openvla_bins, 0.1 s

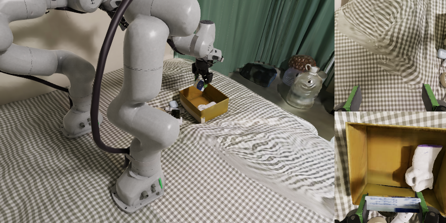R 189 -159 1203, 4 70 71, 57 57 -59, 68. L -207 -433 1171, 37 45 81, 65 50 -57, 87. Camera 808, -1 -78 -63

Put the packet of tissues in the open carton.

134 132 136 129 131 130 81 128 128 128 128 128 128 254
